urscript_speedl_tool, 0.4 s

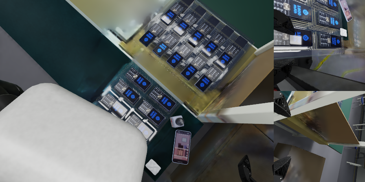R 435 632 -133, 29 57 77, 94 -3 -33, 92. L -252 812 -76, 59 70 -40, -65 12 -75, 59. Camera 891, 0 99 17, 100 0 0

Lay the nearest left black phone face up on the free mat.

speedl(in_tool([0.000, 0.000, 0.000, 0.00, 0.00, 0.00]), a=5) # right
rq_move(0) # right
speedl(in_tool([-0.003, -0.020, 0.011, -0.07, -0.02, -0.06]), a=5) # left
rq_move(91) # left
